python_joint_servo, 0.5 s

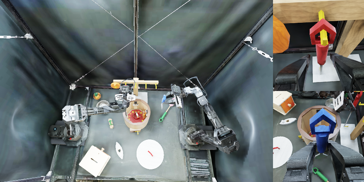R joints -67 -26 23 58 78 -77, 172 -196 350, -12 84 -53, 99 13 -3, 17. L joints 18 16 4 65 65 -101, 310 73 207, 87 1 -50, 0 -100 -1, 37. Camera -204 -17 1252, 44 0 -90, 3 -100 1
right.servo_j([-1.161, -0.448, 0.402, 1.005, 1.364, -1.342])
right.gripper.move(0.017)
left.servo_j([0.311, 0.285, 0.069, 1.139, 1.140, -1.757])
left.gripper.move(0.037)

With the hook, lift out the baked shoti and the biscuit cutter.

right.gripper.move(0.000)
left.servo_j([0.314, 0.290, 0.058, 1.148, 1.138, -1.761])
left.gripper.move(0.038)
